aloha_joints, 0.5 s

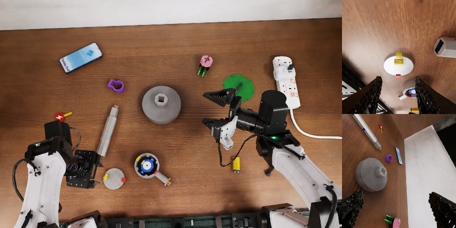R joints 5 77 32 18 -55 -86, 318 -82 183, 44 86 -26, 51 0 86, 88. L joints 15 74 42 -64 14 -64, 164 252 74, -5 -26 -97, 98 -18 0, 48. Camera 33 24 906, 35 0 -94, -4 -100 -1
[0.256, 1.295, 0.727, -1.115, 0.240, -1.120, 0.51, 0.083, 1.351, 0.564, 0.307, -0.961, -1.506, 0.93]

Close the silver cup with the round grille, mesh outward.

[0.217, 1.331, 0.634, -0.977, 0.242, -1.150, 0.52, 0.083, 1.351, 0.564, 0.307, -0.961, -1.506, 0.94]
